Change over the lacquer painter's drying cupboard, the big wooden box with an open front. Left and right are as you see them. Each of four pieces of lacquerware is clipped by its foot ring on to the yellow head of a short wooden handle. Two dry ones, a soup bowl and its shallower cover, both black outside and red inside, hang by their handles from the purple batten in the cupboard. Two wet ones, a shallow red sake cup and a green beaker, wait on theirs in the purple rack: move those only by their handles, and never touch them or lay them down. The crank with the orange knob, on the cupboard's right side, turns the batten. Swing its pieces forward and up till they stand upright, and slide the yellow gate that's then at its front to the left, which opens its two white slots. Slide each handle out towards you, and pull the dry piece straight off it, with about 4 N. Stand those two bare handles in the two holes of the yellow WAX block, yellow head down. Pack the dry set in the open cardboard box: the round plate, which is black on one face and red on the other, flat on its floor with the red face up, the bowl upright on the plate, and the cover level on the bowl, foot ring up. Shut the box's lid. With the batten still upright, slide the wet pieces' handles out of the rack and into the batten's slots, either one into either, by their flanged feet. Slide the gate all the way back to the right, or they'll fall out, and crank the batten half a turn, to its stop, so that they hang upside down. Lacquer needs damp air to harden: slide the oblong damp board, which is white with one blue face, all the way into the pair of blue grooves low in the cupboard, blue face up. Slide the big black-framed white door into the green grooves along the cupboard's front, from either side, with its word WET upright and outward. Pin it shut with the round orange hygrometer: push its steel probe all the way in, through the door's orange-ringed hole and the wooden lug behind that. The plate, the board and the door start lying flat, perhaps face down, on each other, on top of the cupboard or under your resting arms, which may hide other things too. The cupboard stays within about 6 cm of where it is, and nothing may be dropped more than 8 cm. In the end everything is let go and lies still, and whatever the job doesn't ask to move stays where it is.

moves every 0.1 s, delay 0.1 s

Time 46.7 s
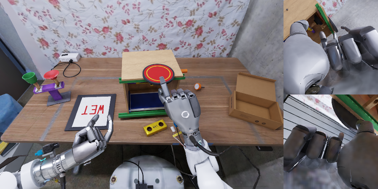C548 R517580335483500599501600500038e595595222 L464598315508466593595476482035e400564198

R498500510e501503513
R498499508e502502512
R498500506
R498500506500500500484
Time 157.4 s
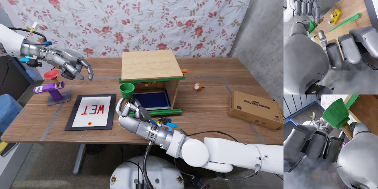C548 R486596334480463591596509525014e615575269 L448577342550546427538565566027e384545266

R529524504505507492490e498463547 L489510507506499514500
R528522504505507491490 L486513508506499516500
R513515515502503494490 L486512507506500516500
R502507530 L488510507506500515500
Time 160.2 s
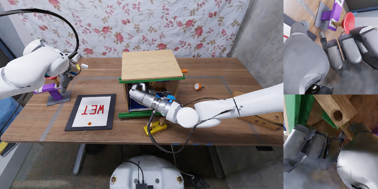C548 R493599369485459590599499516013e606553301 L407605359425564482482506598031e384547264

L492513502504507516500
Re497496505 L491512503504507516500e504519495
Re496495505 L491512502503507516500e504519493
L491512503503507516500
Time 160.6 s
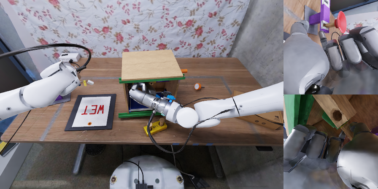C548 R493599369486459590599499515013e606553302 L403608362412546493490496599031e385552263

L491510505504508516500
L492511504503509516500
L492511504503509516500
L493510505503509516500
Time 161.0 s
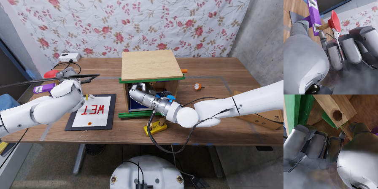C548 R493599369485459590599499516013e605552302 L399610365402521507505488599031e386557260

L493510505502509515500
L493509506502510515500e502511489
Re497496504 L493508507502510516500e502511488
Re496496505 L493509506502510515500
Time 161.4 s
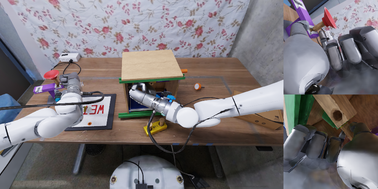C548 R493599369485459590599499515013e605552303 L396612368402497522522487597031e387560257

L494507507502510515500
L495506508501511515500
L495506508501511514500
L496504504500506509500
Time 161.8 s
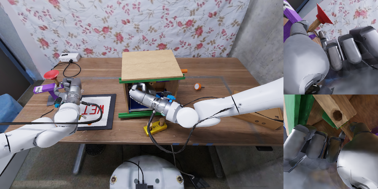C548 R493599369485459590599499516013e604551304 L394613372410475536539490591031e387562255

L497504503500505507500
L500501507501507508500
L498503507500507509500
L499503504500505506500e501505495
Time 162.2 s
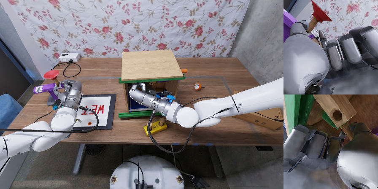C548 R493599369485459590599499516013e604551304 L393614374417464544548495587031e387562254

Re497496504 L500501505501505506500e501505495
Re496496504 L499501506501506507500
L499502503500504505500
hold
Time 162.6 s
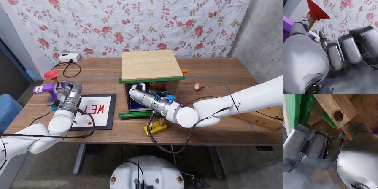C548 R493599369485459590599499516013e604550305 L392614376425457549555500584031e387563253

hold
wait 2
R501501504499500501490 L494499510500500499500
R503503508497500502490 L486499519500499499500
R503505508 L481496519
